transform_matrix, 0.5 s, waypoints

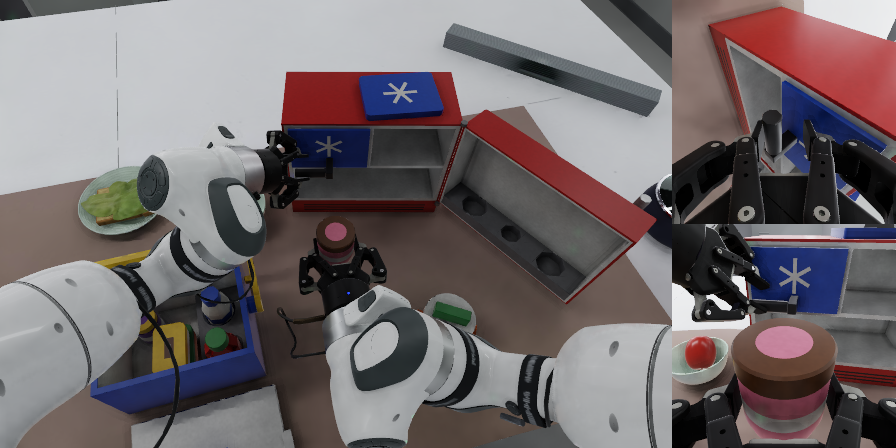R 514 -83 190, 97 -8 -25, -8 -100 0, 65. L 685 -59 200, 48 -62 -62, 70 -15 70, 41. Camera 135 9 834, 54 -13 -83, -23 -97 0
right matrix: 0.245 -0.084 0.966 0.514 -0.018 -0.996 -0.082 -0.083 0.969 0.003 -0.246 0.190; gripper: 0.065
left matrix: 0.522 0.701 0.485 0.685 0.774 -0.151 -0.615 -0.059 -0.358 0.697 -0.621 0.200; gripper: 0.041

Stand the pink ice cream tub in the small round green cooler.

right matrix: 0.250 -0.085 0.965 0.516 -0.020 -0.996 -0.082 -0.080 0.968 0.001 -0.251 0.188; gripper: 0.024
left matrix: 0.524 0.716 0.462 0.676 0.774 -0.174 -0.608 -0.056 -0.355 0.676 -0.646 0.193; gripper: 0.040
